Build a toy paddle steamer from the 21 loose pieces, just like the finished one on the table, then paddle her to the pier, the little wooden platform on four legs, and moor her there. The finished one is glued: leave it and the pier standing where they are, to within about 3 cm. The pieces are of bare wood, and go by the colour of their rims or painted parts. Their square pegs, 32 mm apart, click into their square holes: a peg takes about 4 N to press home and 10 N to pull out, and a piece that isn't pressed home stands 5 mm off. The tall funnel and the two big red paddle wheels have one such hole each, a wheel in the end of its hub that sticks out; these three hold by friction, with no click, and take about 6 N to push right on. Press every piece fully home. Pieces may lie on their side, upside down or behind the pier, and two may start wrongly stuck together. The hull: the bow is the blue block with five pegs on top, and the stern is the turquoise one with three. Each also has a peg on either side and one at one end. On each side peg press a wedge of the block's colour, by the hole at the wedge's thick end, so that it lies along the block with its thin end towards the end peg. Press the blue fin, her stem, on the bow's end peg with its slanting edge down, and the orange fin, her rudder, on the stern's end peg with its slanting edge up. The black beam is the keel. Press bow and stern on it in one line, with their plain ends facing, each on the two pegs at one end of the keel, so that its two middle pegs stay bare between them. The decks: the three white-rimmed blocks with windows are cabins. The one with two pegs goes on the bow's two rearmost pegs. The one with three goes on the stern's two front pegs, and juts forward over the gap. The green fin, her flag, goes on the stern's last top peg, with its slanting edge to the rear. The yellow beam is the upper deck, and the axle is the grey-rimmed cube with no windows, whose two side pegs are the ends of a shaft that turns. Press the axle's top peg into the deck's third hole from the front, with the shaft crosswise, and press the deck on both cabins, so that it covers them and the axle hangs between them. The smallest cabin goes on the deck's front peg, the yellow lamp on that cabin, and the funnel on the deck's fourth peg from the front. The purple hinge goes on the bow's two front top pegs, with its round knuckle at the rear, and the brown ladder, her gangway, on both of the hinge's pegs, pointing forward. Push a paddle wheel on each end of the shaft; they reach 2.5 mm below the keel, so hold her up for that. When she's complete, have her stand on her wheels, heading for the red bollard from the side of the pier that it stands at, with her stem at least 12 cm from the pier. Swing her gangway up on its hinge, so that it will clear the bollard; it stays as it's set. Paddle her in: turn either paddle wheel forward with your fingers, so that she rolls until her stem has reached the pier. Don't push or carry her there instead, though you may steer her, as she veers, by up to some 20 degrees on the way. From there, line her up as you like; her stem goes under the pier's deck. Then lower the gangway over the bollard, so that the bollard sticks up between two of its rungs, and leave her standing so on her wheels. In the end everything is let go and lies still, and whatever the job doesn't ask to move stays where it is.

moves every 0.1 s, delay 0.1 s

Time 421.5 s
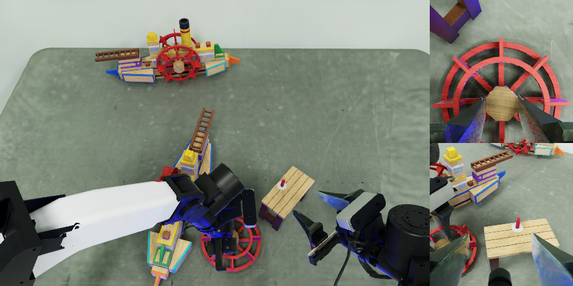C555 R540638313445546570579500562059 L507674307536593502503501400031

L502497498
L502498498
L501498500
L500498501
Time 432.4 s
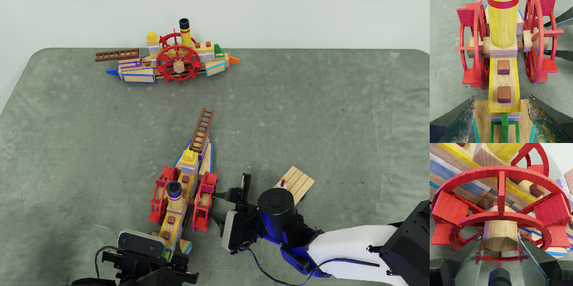C555 R494663325423541548516439578031 L473658302514561578597506478052

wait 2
L501507502
L502514504500500499500
L503517506
L504516506
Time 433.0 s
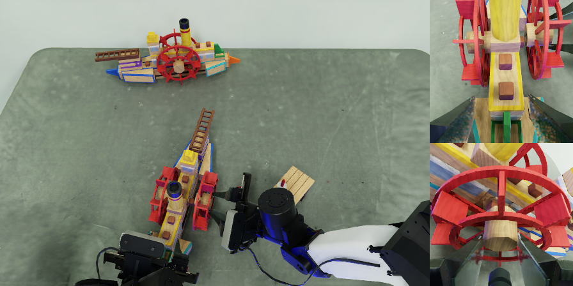C555 R494663325423541548516439578031 L473661302513561578598507479052

L505513505
L505511504
L504505502499501498460
L503502500499501499460
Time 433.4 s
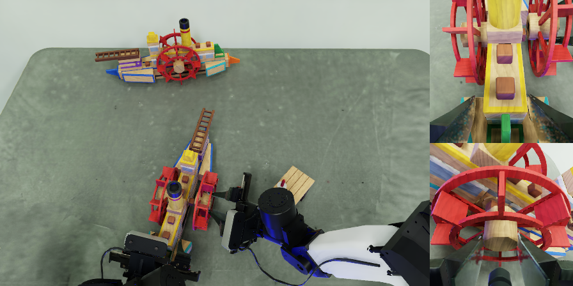C555 R494663325423541549517439578031 L474666304513561578598506479038

L502500500499501499462
L501500500500501499469
L501500500500501499469
L502500500500501500469
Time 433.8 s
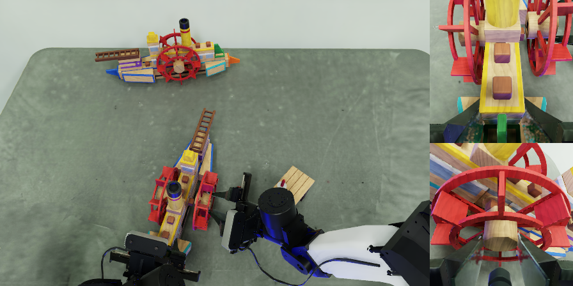C555 R494663325423541549517439578031 L474666304514561578598505478031

hold
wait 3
L501495502497500499490
L500491504494500498490
L499488505493500498490
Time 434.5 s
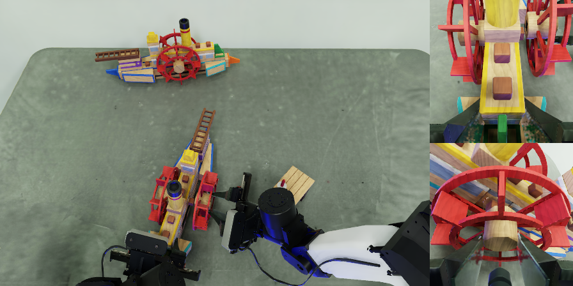C555 R494663325423541549517439578031 L474665305515564575598503478031

L498487506494500498490
L499491504497500499490
L499495502
L500496502
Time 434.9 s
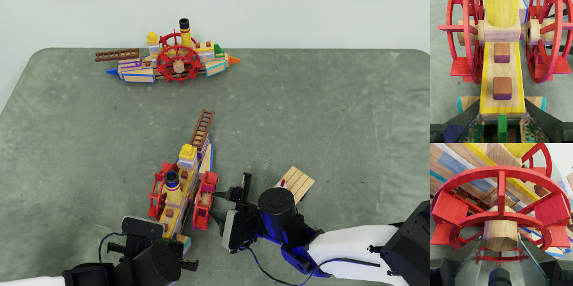C555 R494663325423541549517439578031 L474663306516568571598500478031

L500496502
L500496502
L500496501
L500496501
L500497501
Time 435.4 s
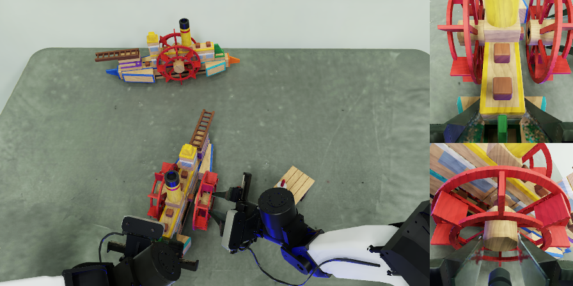C555 R494663325423541549517439578031 L474663306516569571598500478031

L500498501
L500498501
L500498502
L499498502
L500498502
L500498501
L499499501
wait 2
R499499499500501499490
R498498499
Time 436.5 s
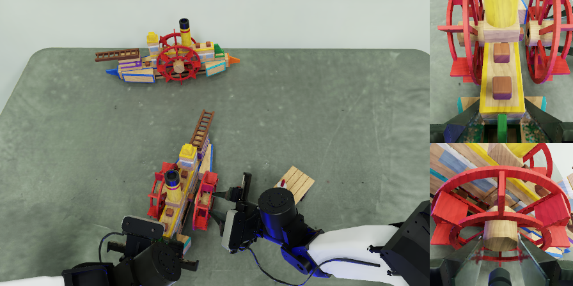C555 R494663325423541549517439578031 L474663306516568571597500478031

R498500500
R498503501
R500503501
R501504500
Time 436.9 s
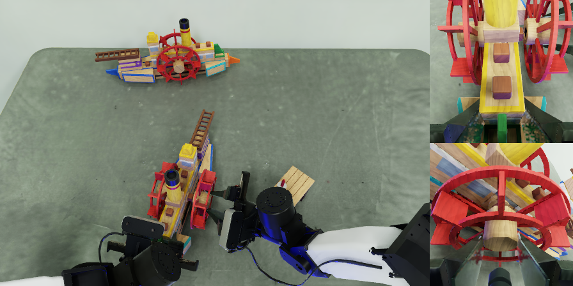C555 R493662325423540549517439577031 L474663306516568571597500478031

R501504500
R501504500
R501503500
R501503500
R501502500
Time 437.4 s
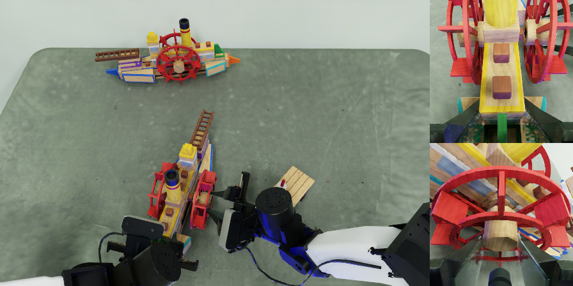C555 R493662325423541550517439577031 L474663306516568571597500478031

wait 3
R498500500
R497499500
R496498500 L502500500
R495497500 L503499499500501499490
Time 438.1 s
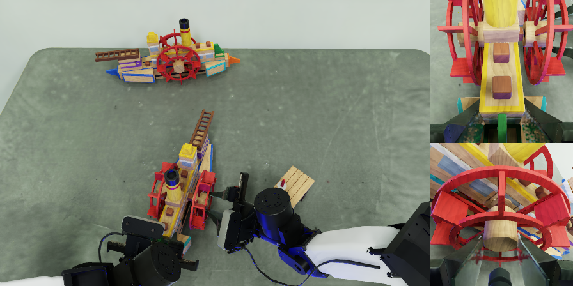C555 R492662325424542549517439577031 L474663306516568572597500478031

R494495500501499502490 L506498498499502498490
R492493499502498503490 L509499497498503497490
R490491499502497503490 L510499497498504497490
R489489499502496503490 L512498496498504497490
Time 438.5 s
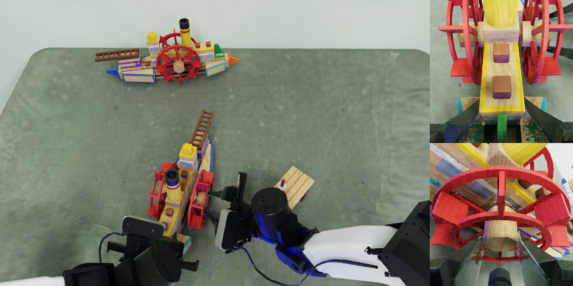C555 R491662325424542550517439577031 L474663306516568572597501478031

R488488498502496504490 L514498495497505496490
R486487497503495505490 L516497494497506495490
R484485496503494506490 L517498493496507494490
R483483495503494506490 L519499492496508494490
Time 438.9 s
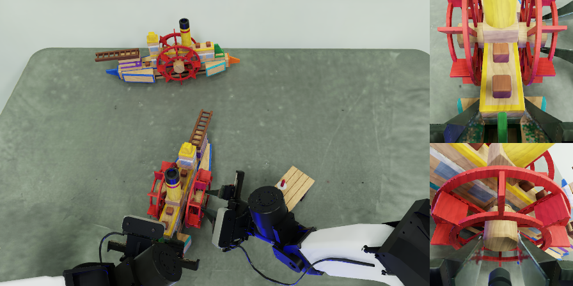C555 R490662326424542550517439577031 L474662306516567572598501478031

R485484495503494506490 L519499492496508494490
R486485494503494506490 L519499492496508494490
R494493496502496503490 L509501495497504497490
R501501498500499500490 L499502499498500500490
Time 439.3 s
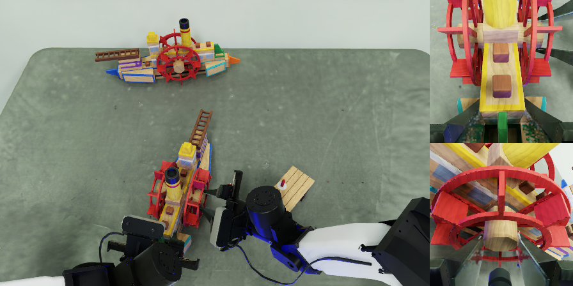C555 R489662326424542550518439577031 L474662306516567572598501478031

L500502499
L500502498
L501502497
L501502497
L501502498
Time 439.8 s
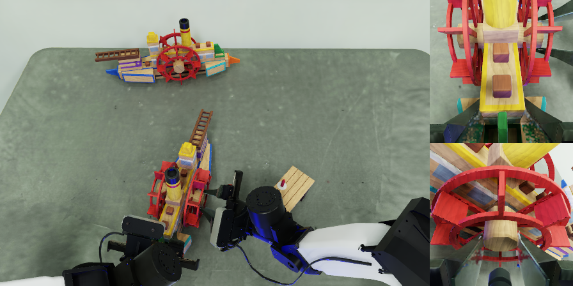C555 R489662326424541550518439577031 L474662306516567572598501478031

L501502498
L501502498
L501502498
L501502498
L501502498
L501501498
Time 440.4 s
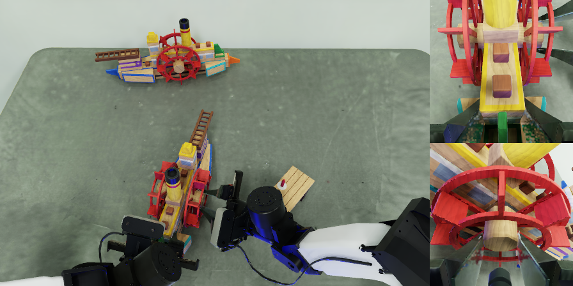C555 R489662326424541550517439577031 L474662306516567572597500478031

L501501498
L501501498
L501501499
hold
R500501500499500500514 L501501499
R500500500499500500514 L501501499
